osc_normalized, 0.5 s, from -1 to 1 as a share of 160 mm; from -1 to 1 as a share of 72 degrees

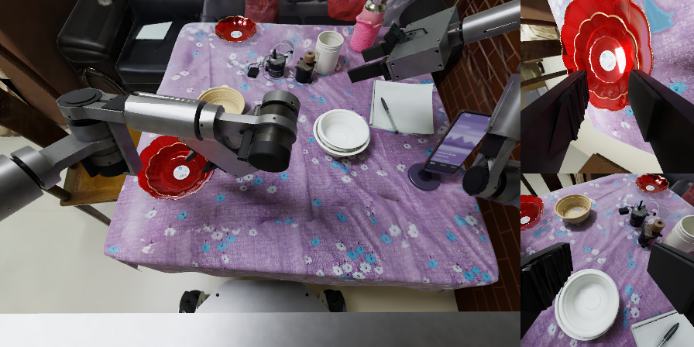R 655 -229 221, 39 64 -66, 85 -53 -2, 72. L 466 142 118, 21 56 -80, -29 -75 -60, 37. Base. Head 0 62. Camera 174 2 602, 47 0 -88, 0 -100 -1

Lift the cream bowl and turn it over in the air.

[0.000, 0.000, 0.000, 0.000, 0.000, 0.000, -0.99, 0.050, -0.024, 0.013, -0.014, 0.007, -0.034, -0.01, 0.000, 0.000, 0.000, 0.000, 0.000]
